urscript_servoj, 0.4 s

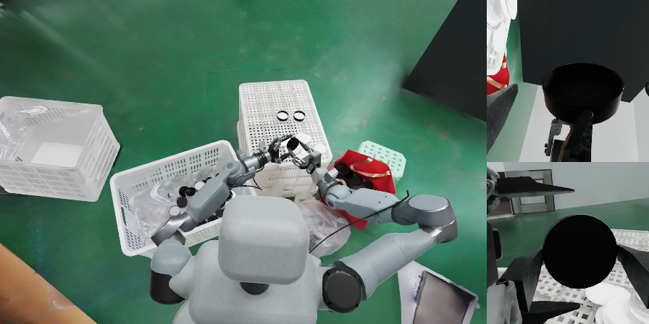R joints -144 -34 68 100 87 45 7, 617 -156 501, 82 58 -1, 58 -82 0, 63. L joints 31 -73 11 -85 -138 15 -13, 625 -148 498, 57 -82 0, 18 13 97, 101. Camera -137 33 1496, 54 2 -84, 8 -100 2
servoj([-2.5076, -0.5956, 1.1923, 1.7460, 1.5239, 0.7908, 0.1251]) # right
rq_move(95) # right
servoj([0.5349, -1.2820, 0.1862, -1.4806, -2.4082, 0.2687, -0.2287]) # left
rq_move(1) # left

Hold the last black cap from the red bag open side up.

servoj([-2.5856, -0.5863, 1.2878, 1.7288, 1.4794, 0.7688, 0.1385]) # right
rq_move(123) # right
servoj([0.5204, -1.2684, 0.2105, -1.4788, -2.4245, 0.2547, -0.2142]) # left
rq_move(0) # left
